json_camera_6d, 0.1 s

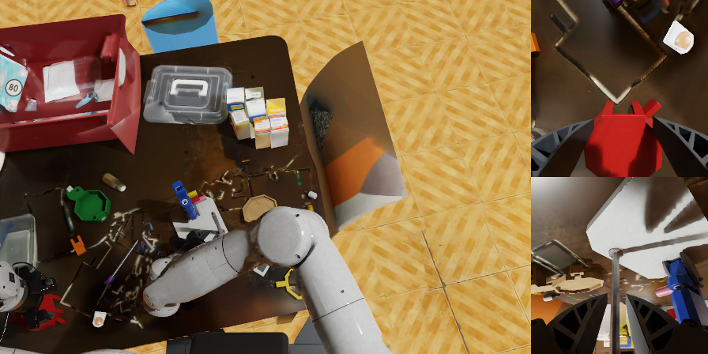R -140 148 1110, 26 -29 92, -93 -35 15, 20. L -556 319 1086, 1 38 93, 38 85 -36, 69. Camera 1194, -1 -38 -92
{"right": {"position": [-0.140, 0.148, 1.110], "rotation": [-0.275, 0.891, 0.361, -0.925, -0.348, 0.152], "gripper": 0.020}, "left": {"position": [-0.556, 0.319, 1.086], "rotation": [0.924, -0.360, 0.133, 0.383, 0.852, -0.356], "gripper": 0.069}}

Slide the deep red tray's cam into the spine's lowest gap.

{"right": {"position": [-0.140, 0.148, 1.110], "rotation": [-0.275, 0.891, 0.362, -0.926, -0.347, 0.152], "gripper": 0.019}, "left": {"position": [-0.556, 0.323, 1.098], "rotation": [0.924, -0.358, 0.132, 0.381, 0.853, -0.356], "gripper": 0.070}}
